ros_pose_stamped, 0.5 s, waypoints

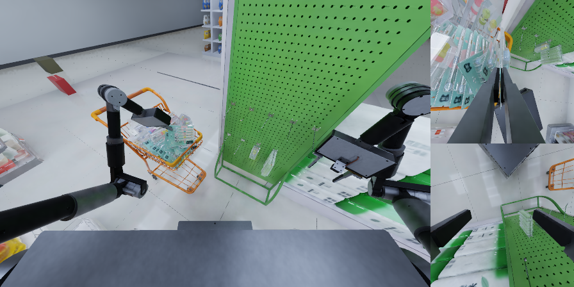R 361 -426 921, -6 8 -100, 69 72 1, 82. L 628 245 903, 32 -39 -87, -28 -91 31, 2. Base. Camera 145 0 1358, 64 0 -77, 0 -100 0
right_pose: {position: {x: 0.3615, y: -0.4263, z: 0.9210}, orientation: {x: -0.371, y: -0.927, z: -0.024, w: 0.042}}
right_gripper: {position: 0.0818}
left_pose: {position: {x: 0.6279, y: 0.2450, z: 0.9030}, orientation: {x: 0.960, y: -0.109, z: 0.185, w: 0.180}}
left_gripper: {position: 0.0015}
base: {forward: 0.0000, left: 0.0000, turn_left: 0.000}

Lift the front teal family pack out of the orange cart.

left_pose: {position: {x: 0.6394, y: 0.2742, z: 1.0314}, orientation: {x: 0.959, y: -0.108, z: 0.191, w: 0.180}}
left_gripper: {position: 0.0000}
